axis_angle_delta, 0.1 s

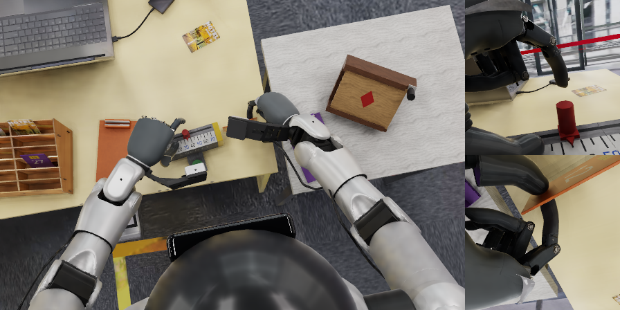R 423 -123 37, -3 51 -86, 100 7 1, 0, tips 49 122 88, 41 127 115, 16 103 60, 2 115 66, -20 114 63. L 416 49 99, 41 -35 -85, -70 48 -53, 50, tips 57 -98 113, 46 -163 113, 21 -111 51, 1 -118 56, -19 -119 55. Camera 153 -28 1260, 16 -3 -99, -19 -98 0

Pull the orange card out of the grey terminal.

right position: -0.1 -0.1 0.1; rotation: -0.14 0.78 0.61 0.1; thumb: 0.0 0.0 0.0; index: 0.0 -0.1 0.0; ring: 0.0 0.0 0.0
left position: -0.2 0.3 -0.3; rotation: 0.73 0.68 0.07 0.8; gripper: 4.9; thumb: 0.0 0.0 0.0; index: 0.0 0.0 0.0
